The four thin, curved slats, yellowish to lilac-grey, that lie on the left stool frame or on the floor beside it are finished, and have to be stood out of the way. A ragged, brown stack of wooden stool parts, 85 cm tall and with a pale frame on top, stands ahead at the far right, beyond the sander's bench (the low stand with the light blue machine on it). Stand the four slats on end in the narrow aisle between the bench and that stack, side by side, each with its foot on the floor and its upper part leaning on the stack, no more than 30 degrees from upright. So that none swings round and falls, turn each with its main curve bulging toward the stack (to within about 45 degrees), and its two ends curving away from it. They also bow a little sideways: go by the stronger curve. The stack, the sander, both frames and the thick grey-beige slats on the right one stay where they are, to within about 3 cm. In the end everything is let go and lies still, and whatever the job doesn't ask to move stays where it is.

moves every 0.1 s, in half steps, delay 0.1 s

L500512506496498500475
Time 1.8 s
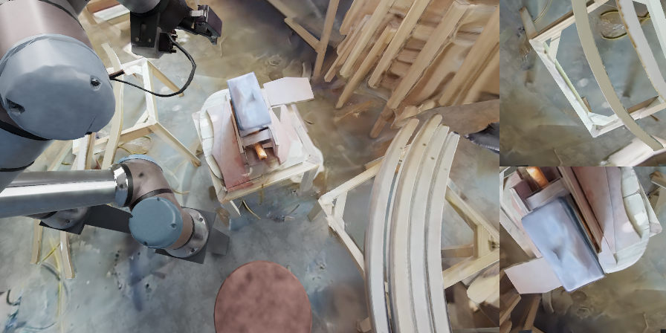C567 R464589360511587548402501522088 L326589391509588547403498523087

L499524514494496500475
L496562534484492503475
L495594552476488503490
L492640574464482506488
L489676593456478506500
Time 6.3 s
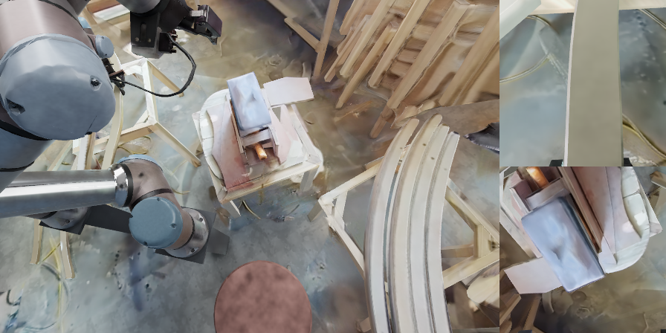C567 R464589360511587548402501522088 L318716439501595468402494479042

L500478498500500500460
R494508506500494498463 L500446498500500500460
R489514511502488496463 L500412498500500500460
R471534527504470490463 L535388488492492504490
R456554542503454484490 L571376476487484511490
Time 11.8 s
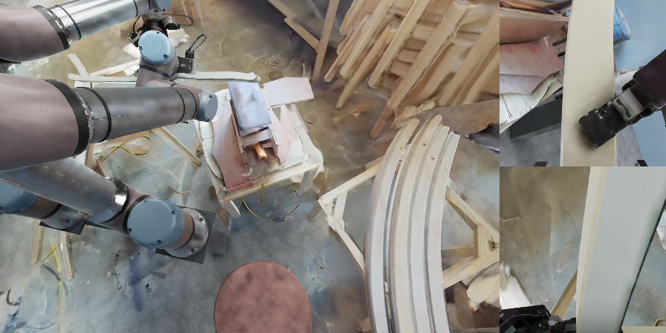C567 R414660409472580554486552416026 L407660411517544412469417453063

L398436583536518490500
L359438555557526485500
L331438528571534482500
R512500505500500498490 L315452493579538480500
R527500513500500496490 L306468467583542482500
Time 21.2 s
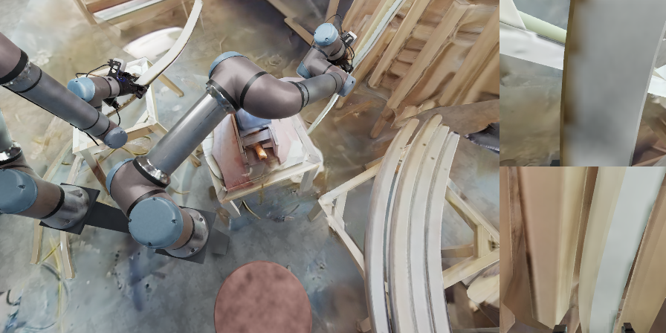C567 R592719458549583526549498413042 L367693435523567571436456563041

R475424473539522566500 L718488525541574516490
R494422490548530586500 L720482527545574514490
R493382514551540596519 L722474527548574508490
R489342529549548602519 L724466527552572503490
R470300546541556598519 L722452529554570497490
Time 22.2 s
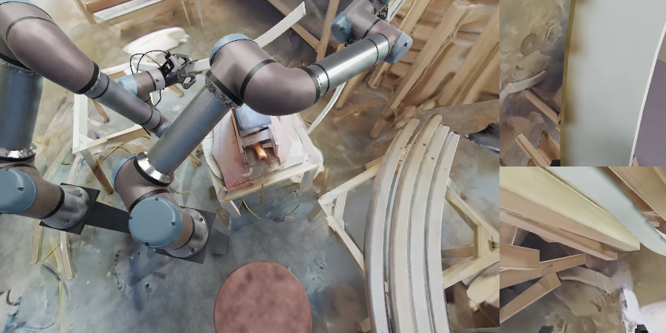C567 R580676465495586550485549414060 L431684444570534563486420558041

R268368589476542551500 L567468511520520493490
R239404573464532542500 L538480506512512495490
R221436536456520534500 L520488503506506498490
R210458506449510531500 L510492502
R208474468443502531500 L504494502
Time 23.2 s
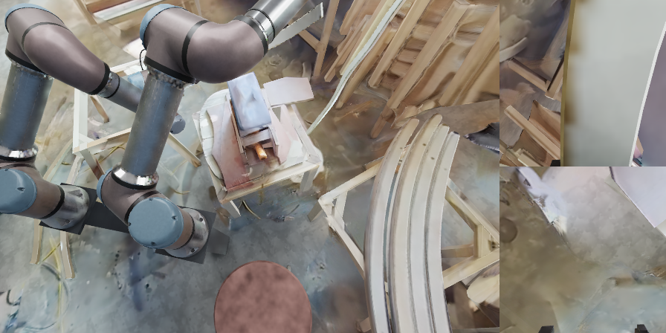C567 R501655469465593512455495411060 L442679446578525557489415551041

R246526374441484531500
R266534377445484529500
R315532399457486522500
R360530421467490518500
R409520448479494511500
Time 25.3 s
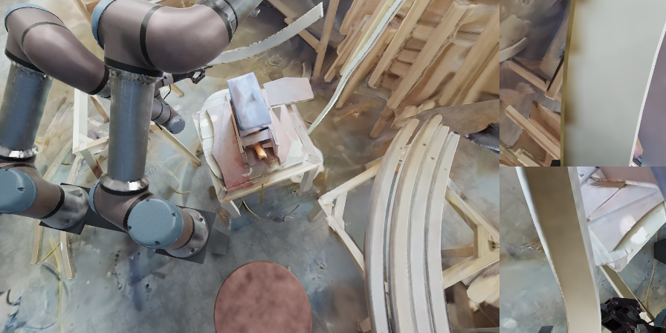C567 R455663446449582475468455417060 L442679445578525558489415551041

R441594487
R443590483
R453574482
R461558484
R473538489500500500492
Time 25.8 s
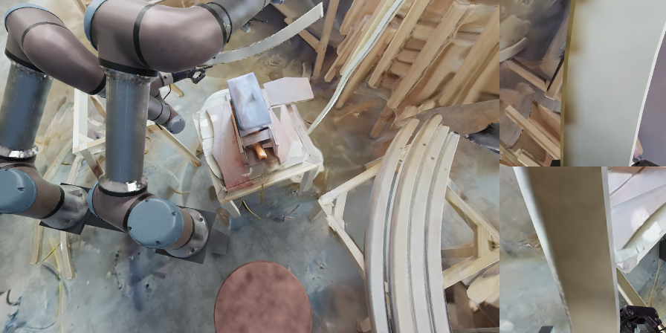C567 R448675444449582475469455416060 L442679446578525558489415551041

R484524493500500500492
R490512496500500500460
R496506498500500500460
R498502500500500500460
R498502500500500500460
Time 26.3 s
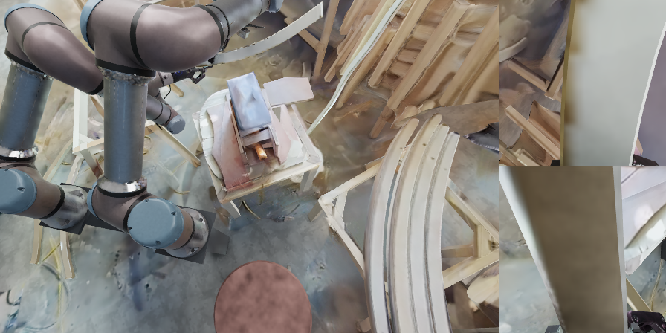C567 R445679443449582475469455416044 L442679446578525558489415551041

R498500500500500500463
R498500500500500500464
R498500500500500500464 L500500500500500500522
L500500500500500500522
L488496493500500500522
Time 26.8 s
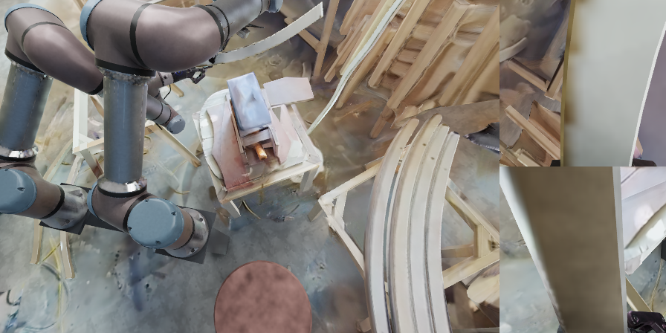C567 R445679443449582475469455416036 L442679446578525558489415551041

L475492483500500500522
L438486461500498500521
L403480441
R516502501504500498490 L350484429490496500500
R530504503506500496490 L308492423480492499500
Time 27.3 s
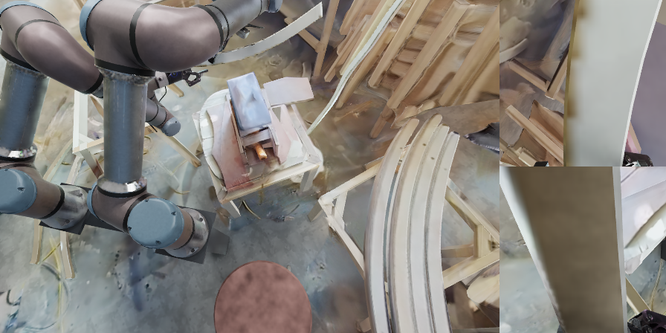C567 R445679443449582475469455416036 L436677442578524558489415551063

R573508508511498487490 L272502425470488497500
R611512511515498479490 L252510426462486496500
R661518516523496471490 L240516429458482496500
R701522520528496463490 L236520431454480494500
R731526523532496456490 L234522431452476492500
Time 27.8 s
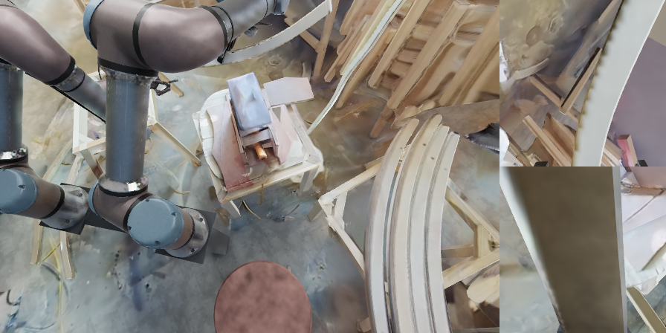C567 R457681444455587480467463413036 L403678431575532558485423562063

R751526524534494452490 L234524431450474492500
R761526523534494450490 L234528429449470490500
R765526523534494450490 L234530427449468490500
R767526521534494448490 L236534425451464488500
R767530519534494448490 L238536423453462486500
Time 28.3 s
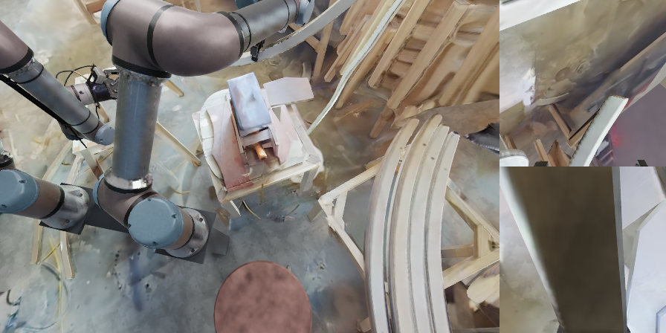C567 R494685448478597495464487408036 L362682421568544558472442577063

R769530515531492446490 L240540419455458484500
R769528513531492446490 L242542417457456484500
R769530505529490444490 L243546412459452482500
R768530499527488445490 L245548408459450482500
R766534485525486443490 L249554404461446480500
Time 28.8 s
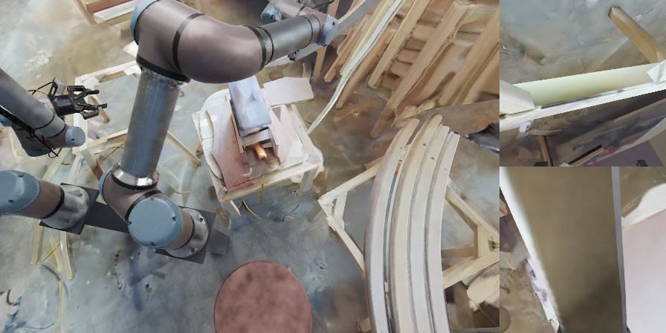C567 R533689451505599512468513406036 L323688410559553561451463579063

R765536473523482443490 L251560400463444480500
R754542444515476445490 L255568396465444480500
R744548418509468447490 L258576394465442480500
R714554379498458456490 L264590391467444482500
R687562349486450465490 L270602389467444482500
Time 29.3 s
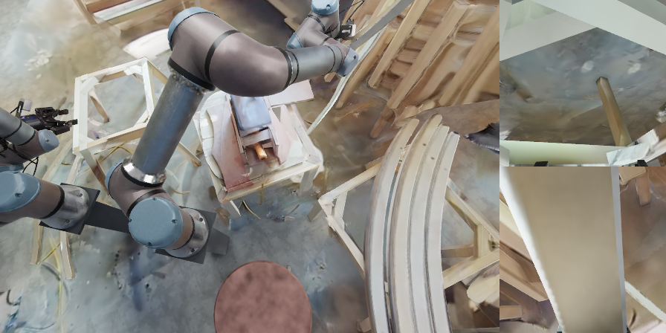C567 R572695446530592525485530406036 L285697396546560565427483567063

R656574330477440473490 L280622387467446484500
R633584319471432479490 L288636384467448484500
R622610336469428481490 L300656386465450484500
R617632356471424481490 L312670385465454484500
R611644396475430481490 L324684386465456486500
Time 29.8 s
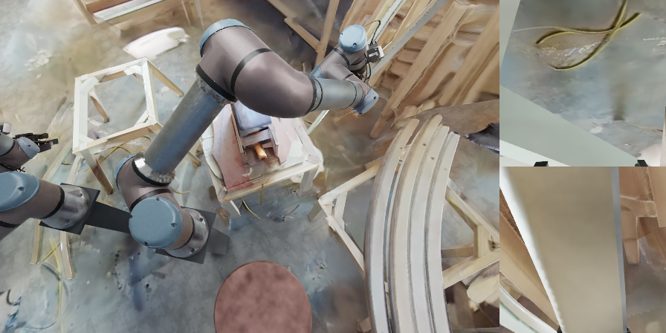C567 R596706422536590526519520404036 L251715380533568565411500545063

R605648433481436479490 L334694388467460486500
R588622464487452481490 L342704390467462486500
R569598485493464484490 L348710389467462486500
R546566494496478490490 L354714391467464488500
R528540497498486494490 L358718391469464487500
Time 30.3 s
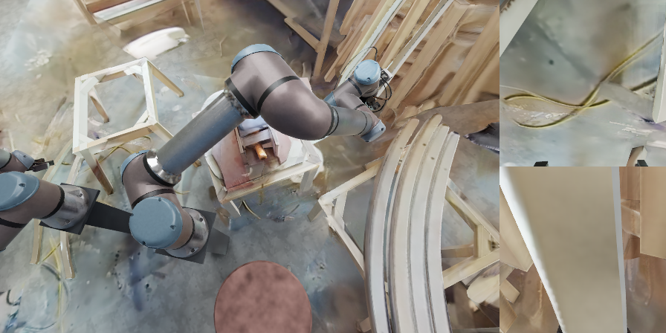C567 R610726412536589528548508413036 L225744364524577559404512524063

R516522497500494496490 L362718391469464489500
R508510498 L365720393469466489500
R506504498 L379704400471468489500
R504502500 L389688407476470491500
L416650426480476493500
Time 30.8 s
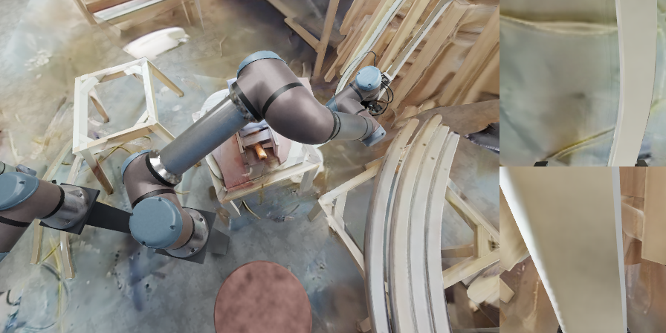C567 R613729411537588529552506415036 L204775349518584551402519504063

L437616441486482495500
L462576460490488496500
L481546475494494496500
L491526484
L500514492
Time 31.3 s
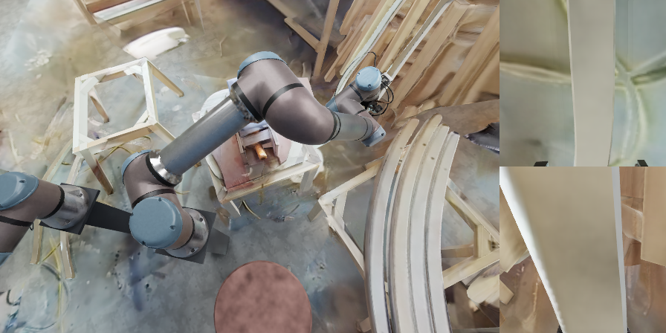C567 R613730411537588529552506415036 L194791341516587546402521494063

L502510494
L504506496
L504506496
L504504498
hold
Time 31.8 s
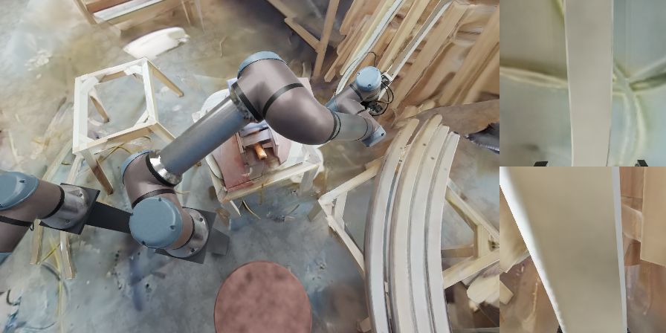C567 R613730411537588529552506415036 L194793341517588545403522493063

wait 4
R504510500496500502490 L500508504
R510520502494500502490 L500520506500500498500
R516544505492500504490 L505548516
R518570507492498506490 L505574528502498496500
R516574507492498506490 L512586535
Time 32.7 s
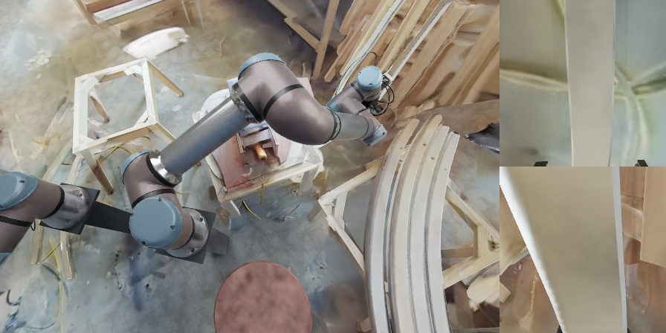C567 R614732412536589527552505415036 L195795341517588545403523493063

R514570507494498506490 L514590541
R512560505496500506490 L512576537
R508550506 L512564533
R506534504 L509548526
R504524502 L507538522
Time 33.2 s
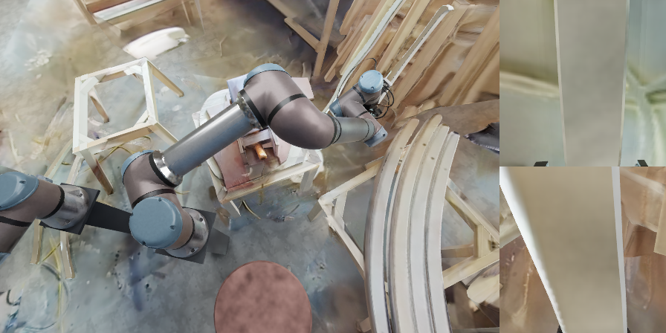C567 R616741413533591525552505415036 L196807346518587546403524493063

R502514502 L505526516500500500492
R500508500 L502516510500500500492
R500506500500500500516 L500508506500500500460
R500504500500500500516 L500502504500500500460
R500504500500500500516 L498500502500500500460
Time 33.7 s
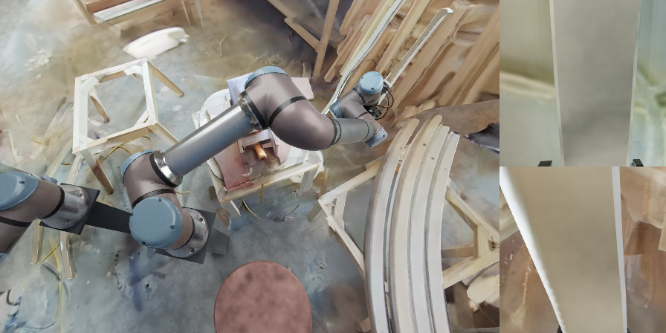C567 R617743413533591525552505415036 L197811348518587546403524493056

R500502500500500500516 L498498502500500500460
R496490496500500500512 L498496500500500500460
R490478492 L500494500500500500460
R475440481 L500488500500500500460
R465398474 L500480500500500500460
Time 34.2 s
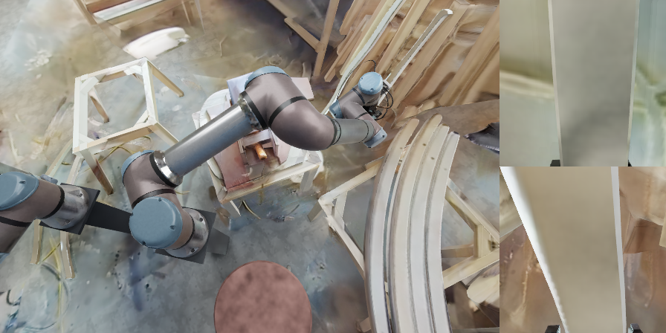C567 R616742412532591525552505415052 L197811349518587546403524493041

R427364480498494502500 L498456500
R391342487496490506500 L496430502
R350338511494480510500 L496390502
R317340533493472514500 L496356502
R296350548491466518500 L496342502
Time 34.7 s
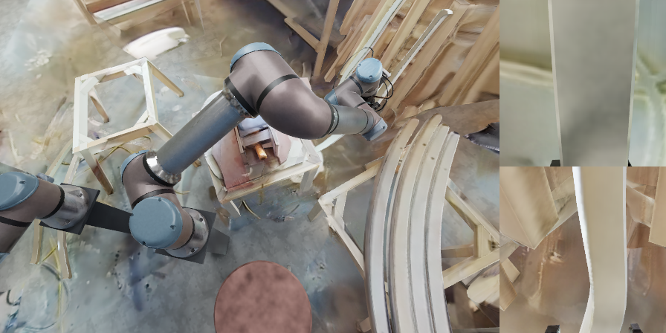C567 R604723411530592525555505417052 L198804348518587546403524493041

R285358559491462520500 L498338500
R277364565491458522500 L498364500
R273368567491456522500 L498390500
R269372567491456522500 L498426500
R267376568491454522500 L498454500
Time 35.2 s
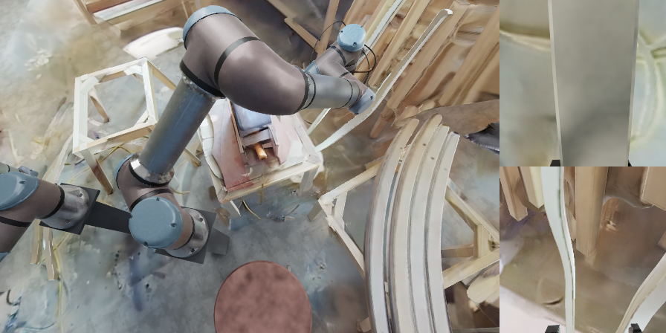C567 R573702420515596525570508429052 L198783349518587546403524493041

R265380566493454522500 L498474500
R263384566493454520500 L498484500
R259390562495454520500 L498492500
R257394558495454520500 L498496500
R252402550497456520500
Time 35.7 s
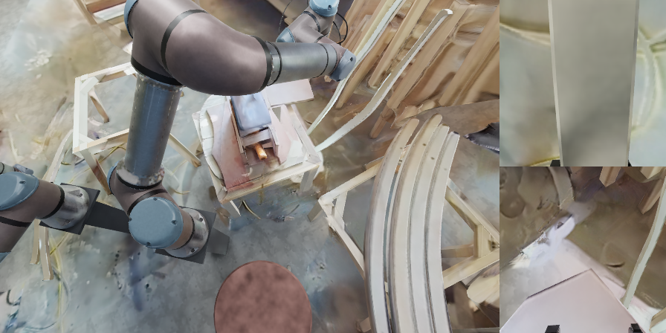C567 R538684431498597523584514447052 L197779349518587546403524493041

R248410542497456520500
R243422531499456522500
R239432521499456522500
R236444505499458522500
R233454493499458524500 L502504500
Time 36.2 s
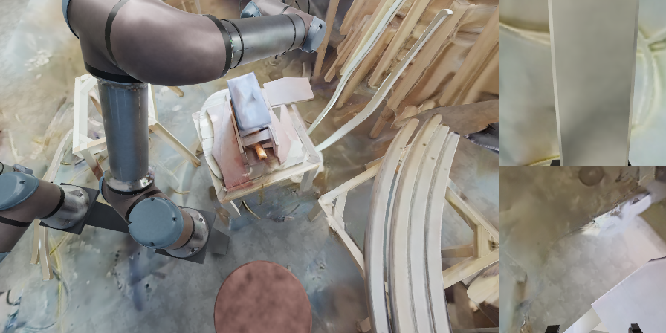C567 R500672437482596520592524467052 L197778349518587546403524493041

R231466479501460524500 L502504500
R230474469501460526500 L502504500
R232484457503460526500
R233490447503460528500
R237502437506458532500
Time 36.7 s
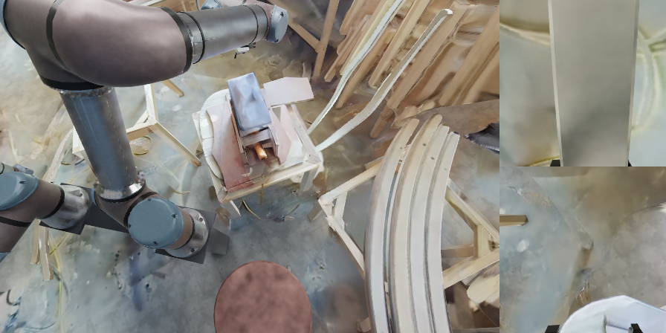C567 R460667435466593515593536487052 L197779349518587546403524493041

R240512429506456536500
R252532420510450544500
R263550413515446551500
R314564419517446553500
R358574427521448553500
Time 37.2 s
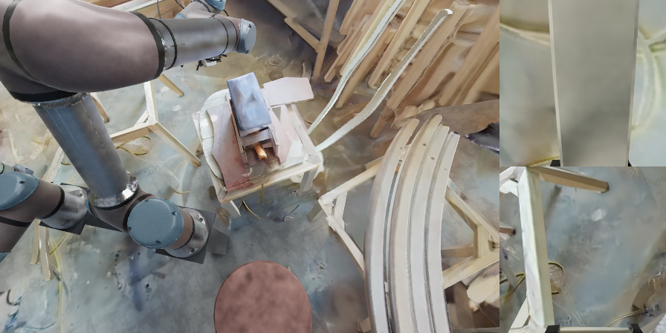C567 R422670425446584508584553511052 L197779349518587546403524493041

R411568444516458545500
R448556459514468535500
R475538473509480524500
R489524485507490514500
R496512490502496508500
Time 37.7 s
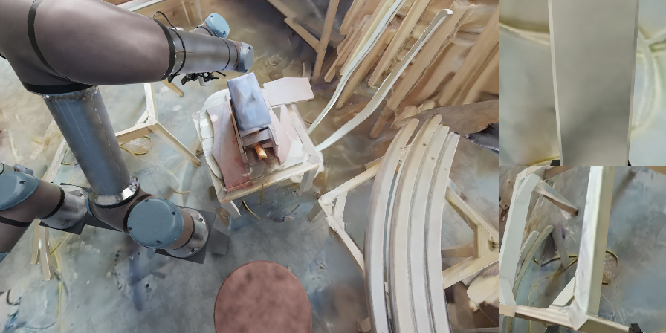C567 R408679418428569501566568532052 L197779349518587546403524493041

R498506494
R498504496
R498502496
R500502496
hold
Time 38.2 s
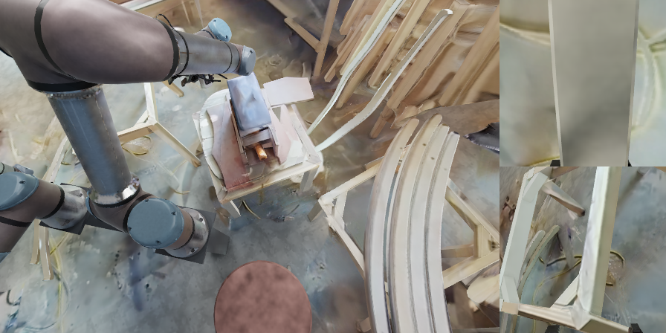C567 R407680417426568501564569533052 L197779349518587546403524493041

hold
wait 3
L506490506
L512478509504500500490
L531448526508500500490
L546418540514498501490
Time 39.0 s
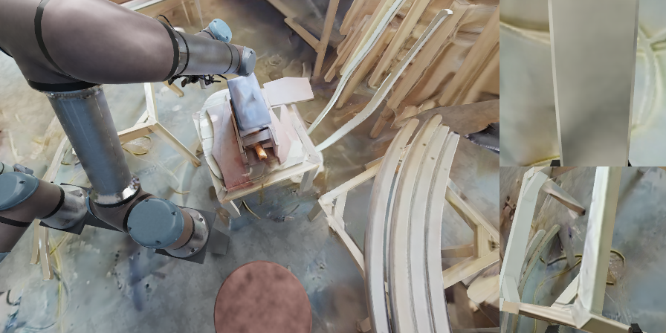C567 R408681416426567501564570533052 L198778349518587546403524493041

L569380561518498501490
L586348576524498503490
L602326589526500503490
L613312597528500503490
L623306600528504503490
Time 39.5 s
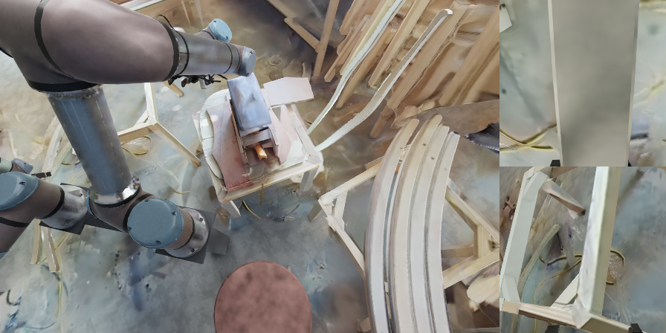C567 R408681416426567501564569533052 L208760358517582555403524494041

L631306602528506503490
L639310603526512505490
L647314603524514505490
L653320605522518507490
L659326604522522507490
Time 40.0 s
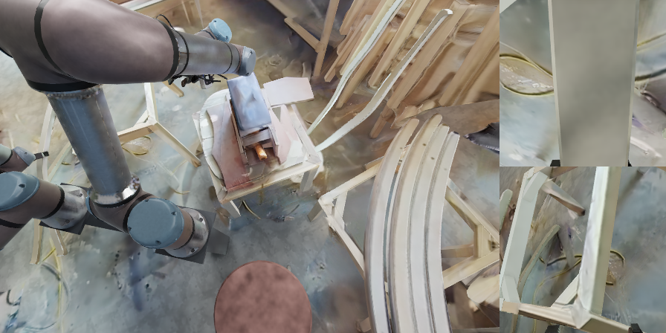C567 R408680417426568501564569533052 L228731374518574565403522502041

L665330604520524507490
L669336604520526509490
L673340604518528509490
L677344601518528509490
L681350601521530511490
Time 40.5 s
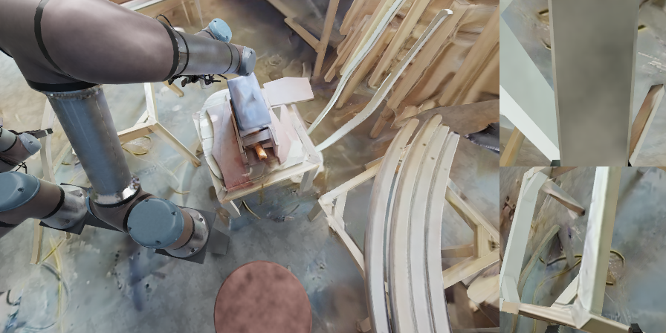C567 R408680417426568501564569533052 L252705390524568570403517516041

L687354599521530511490
L691358599523530511490
L695362597523530511490
L699368596522530509490
L703374594524530509490
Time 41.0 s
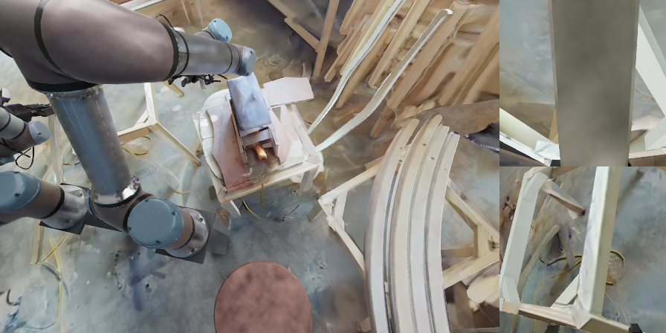C567 R408680417426567501564569533052 L280684406531562572406509532041

L711384590524530507490
L718392585524530503490
L730412573522526499490
L739432560520524493490
L744466540515520485490
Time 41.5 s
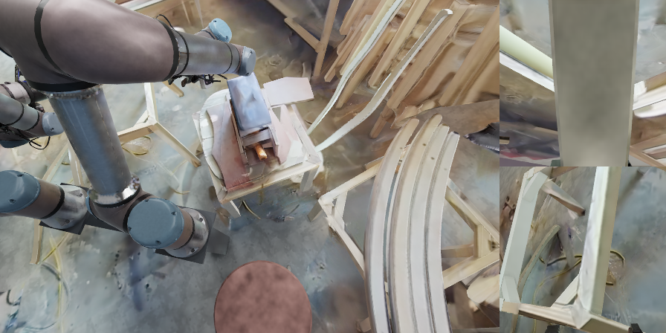C567 R408680417426567501564569533052 L312667419541554573412502547041

L749496522509518478490
L746534500503514472490
L742564484496512466490
L733592471492508464490
L724610461490508460490
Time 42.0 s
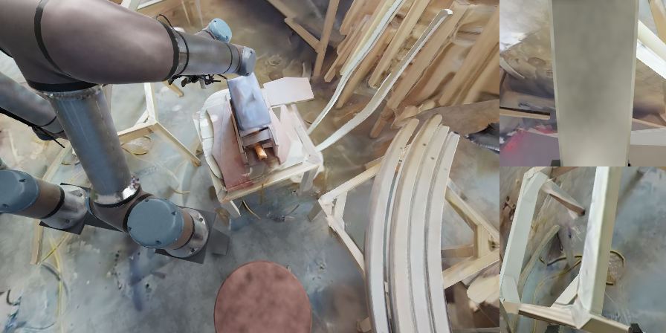C567 R408680417426567501564569533052 L349667423553546572417509555041

L712628458490506460490
L702640456492506458490
L678638459494506462490
L656632464496506464490
L617608472499504472490
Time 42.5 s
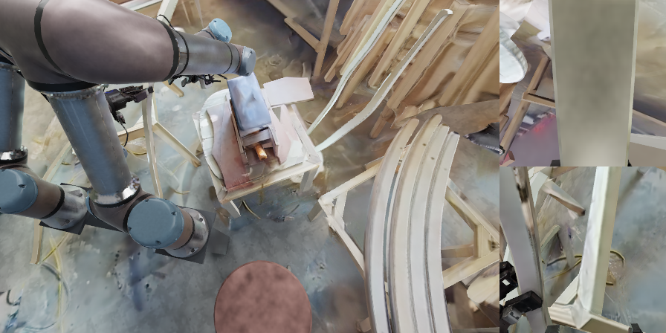C567 R408680417426567501564569533052 L381686417564537568423528557041

L587584478499504480490
L553556485501502486490
L532534490500502492490
L516520495
L506510498
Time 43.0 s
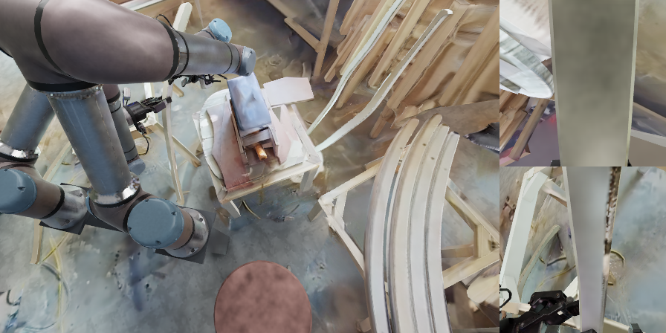C567 R408680417426567501564569533052 L394697414568530566427536558041

L502506500
L500504500
hold
hold
hold
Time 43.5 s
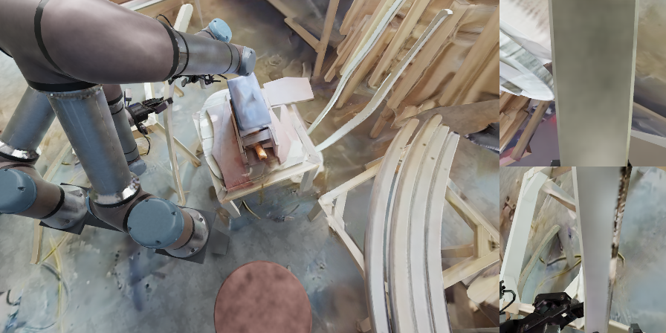C567 R408680417426567501564569533052 L394698414569530566428537559041

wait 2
R490512502
R482522505500498500500
R456550508
R434572509500496500500
R426576508
R426574506
